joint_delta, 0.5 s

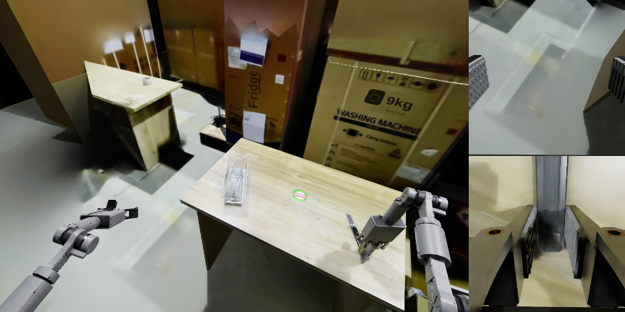R joints -79 94 131 -78 7 92 -23, 485 -499 18, 1 0 -100, -4 -100 0, 20. L joints 75 103 -94 -78 9 42 -19, 607 436 98, 74 -1 -67, -1 -100 1, 81. Torso joints 232. Base. Camera 57 1 838, 77 0 -64, 1 -100 0

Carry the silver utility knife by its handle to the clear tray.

R513498504346492669518480 B500500500
